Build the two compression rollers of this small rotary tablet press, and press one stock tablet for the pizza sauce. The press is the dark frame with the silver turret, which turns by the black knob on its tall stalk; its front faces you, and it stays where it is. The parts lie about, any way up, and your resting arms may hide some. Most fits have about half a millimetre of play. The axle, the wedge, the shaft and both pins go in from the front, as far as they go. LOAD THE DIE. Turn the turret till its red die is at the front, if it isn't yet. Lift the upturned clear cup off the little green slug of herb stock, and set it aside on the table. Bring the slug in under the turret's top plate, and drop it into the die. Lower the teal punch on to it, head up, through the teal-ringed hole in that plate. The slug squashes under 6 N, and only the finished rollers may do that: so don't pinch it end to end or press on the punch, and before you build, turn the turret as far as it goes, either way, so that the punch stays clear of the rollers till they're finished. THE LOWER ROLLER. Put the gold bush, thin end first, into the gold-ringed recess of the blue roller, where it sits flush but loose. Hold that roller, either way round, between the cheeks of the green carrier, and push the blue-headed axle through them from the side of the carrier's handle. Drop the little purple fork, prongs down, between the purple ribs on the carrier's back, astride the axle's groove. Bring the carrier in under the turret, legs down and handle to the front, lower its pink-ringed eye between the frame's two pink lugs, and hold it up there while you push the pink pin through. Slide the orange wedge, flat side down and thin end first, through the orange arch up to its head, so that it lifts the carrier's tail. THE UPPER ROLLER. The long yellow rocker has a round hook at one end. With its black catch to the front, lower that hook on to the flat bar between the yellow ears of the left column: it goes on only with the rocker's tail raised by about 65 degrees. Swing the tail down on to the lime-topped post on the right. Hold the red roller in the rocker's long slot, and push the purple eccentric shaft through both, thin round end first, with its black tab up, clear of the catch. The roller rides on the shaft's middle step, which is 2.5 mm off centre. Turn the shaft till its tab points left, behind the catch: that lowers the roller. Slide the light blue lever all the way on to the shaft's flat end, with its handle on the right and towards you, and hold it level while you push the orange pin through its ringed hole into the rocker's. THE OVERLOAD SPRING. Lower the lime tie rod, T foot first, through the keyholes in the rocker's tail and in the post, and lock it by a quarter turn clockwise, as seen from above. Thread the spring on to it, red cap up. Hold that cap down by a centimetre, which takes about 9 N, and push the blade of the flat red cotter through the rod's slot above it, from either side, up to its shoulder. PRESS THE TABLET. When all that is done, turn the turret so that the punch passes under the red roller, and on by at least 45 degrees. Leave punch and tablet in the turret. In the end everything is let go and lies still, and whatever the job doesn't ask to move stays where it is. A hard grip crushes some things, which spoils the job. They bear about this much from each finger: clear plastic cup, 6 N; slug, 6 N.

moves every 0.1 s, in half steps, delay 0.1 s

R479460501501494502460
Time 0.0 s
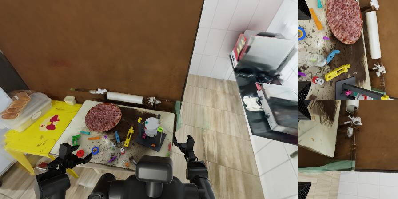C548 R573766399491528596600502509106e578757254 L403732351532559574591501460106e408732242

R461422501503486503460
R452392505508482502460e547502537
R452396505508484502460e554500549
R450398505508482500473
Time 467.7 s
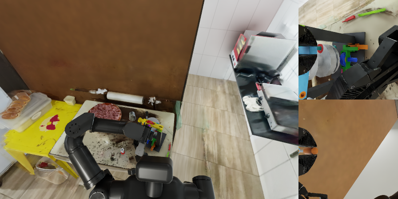C548 R483729371471444578565429473013e579760287 L510732378519586547407499538014e418652338

L504500511
L504500511
L504500511
L502500509
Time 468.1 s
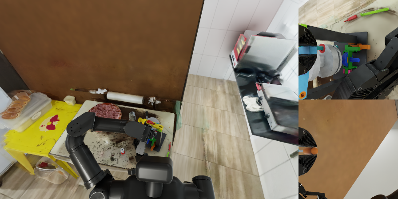C548 R483729371471444578565429473013e579760287 L511732381519586547407499538014e419652338

L502500509
L502500509
L503500507
L501500506
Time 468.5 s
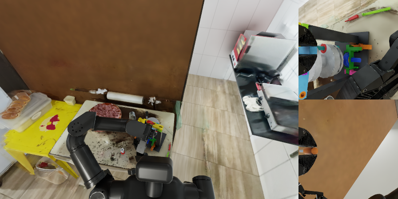C548 R483729371471444578565429473013e579760287 L512732382519586547407499538014e420652339

L501500506
L503500507
L501500504
L501500504
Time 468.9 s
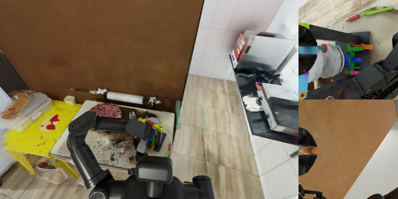C548 R483729371471444578565429473013e579760287 L512732383519586547407499538014e420652339

L501500506
L503500507
L503500507
L501500506
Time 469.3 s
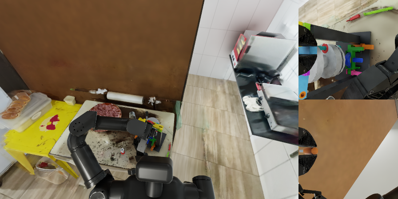C548 R483729371471444578565429473013e579760287 L513732384519586547407499538014e421652340

L501500506
L501500506
L501500504
hold
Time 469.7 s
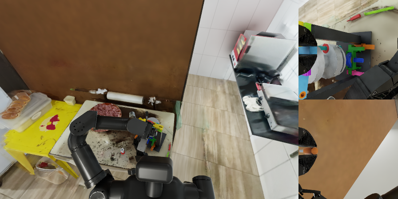C548 R483729371471444578565429473013e579760287 L513732385519586547407499538014e421652340

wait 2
R508502518
R513504532502500500490
R517502533
R515504526
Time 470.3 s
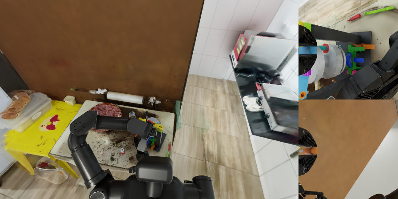C548 R485729375471443577566430473013e579759289 L513732385519586547407499538014e422652340

R512502521
R510504521502500499490
R508504518e512494521
R509504516
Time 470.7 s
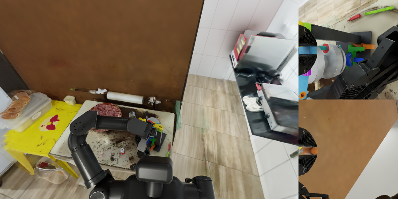C548 R487730379471443577566430473013e580759291 L513732385519586547407499538014e422652340

R506502512
R504504509
R504502509
R504502507
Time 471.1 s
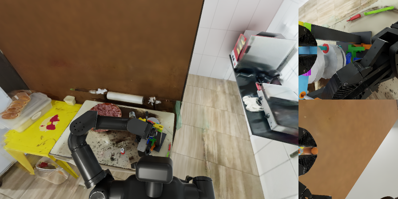C548 R487730381471442576566430472013e581758293 L513732385519586547407499538014e422652340

R504502507
R503504505
R503504503
R501504502
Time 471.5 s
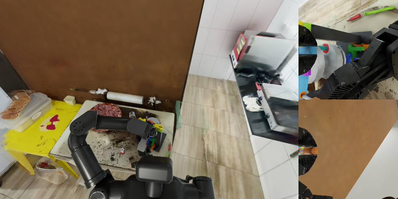C548 R488730382471442576566430472013e582758294 L513732385519586547407499538014e422652340

R501502502
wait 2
R502502500
R502502500
R503500505
R503500507
R504500509
R506500512
R506500512
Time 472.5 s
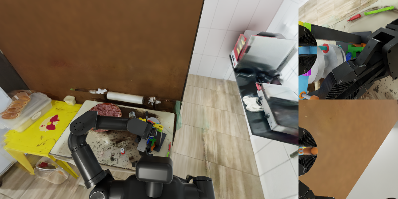C548 R489730383471443577566430472013e582757295 L513732385519586547407499538014e422652340

R506500512
R505500513e509494516
R506500512e509494516
R503502505
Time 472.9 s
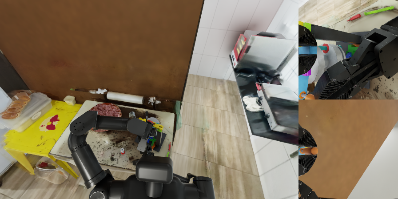C548 R490730386471443577566430472013e583757296 L513732385519586547407499538014e422652340

hold
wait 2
R504500507
R507500514
R509500516
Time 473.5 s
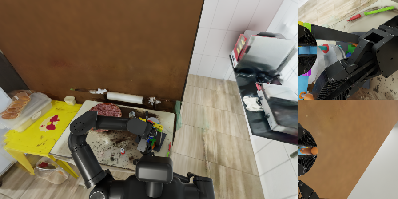C548 R490730387471442576566430472013e584756298 L513732385519586547407499538014e422652340

R506500512
R506500512
R507502514
R509502516
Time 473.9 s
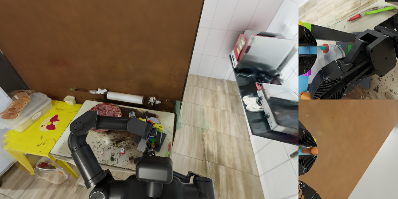C548 R491730389471442576566430472013e584756299 L513732385519586547407499538014e422652340

R507502514
R504502507
R505500505
R505500505
